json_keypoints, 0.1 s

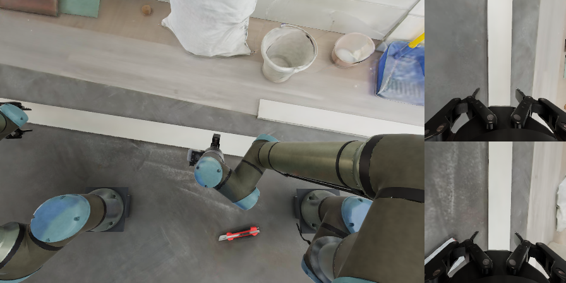R 238 -11 95, 40 -7 -91, 90 -14 41, 88. L 368 809 92, 40 -7 -92, 90 -15 40, 88. Camera 79 1 884, 24 0 -97, 1 -100 0
{"right": {"points": [190.0, -2.7, 204.9, 189.4, -3.0, 73.4, 286.6, -18.3, 117.0]}, "left": {"points": [320.4, 817.1, 202.2, 416.4, 801.4, 113.8, 319.2, 817.2, 70.7]}}

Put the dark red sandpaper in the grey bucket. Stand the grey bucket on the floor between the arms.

{"right": {"points": [213.3, -6.6, 226.7, 187.0, -2.4, 97.9, 290.8, -18.8, 121.1]}, "left": {"points": [343.4, 813.9, 223.0, 420.7, 802.1, 117.3, 317.1, 817.9, 94.2]}}
